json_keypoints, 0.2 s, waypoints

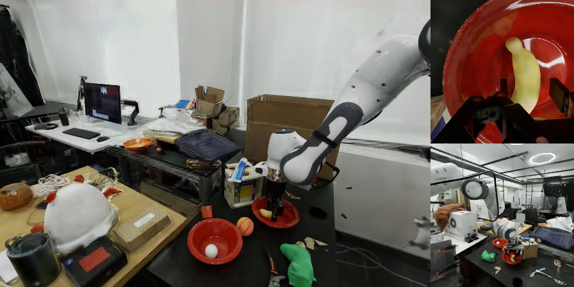R 634 -64 25, 0 1 -100, -78 62 0, 53. Camera 333 520 563, 69 -63 -36, -67 -74 1
{"arm": {"points": [633.9, -64.6, 144.6, 662.5, -86.6, 24.5, 605.4, -41.0, 24.7]}}

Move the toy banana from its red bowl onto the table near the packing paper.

{"arm": {"points": [633.7, -64.6, 144.3, 645.7, -74.6, 24.2, 620.7, -54.7, 24.3]}}
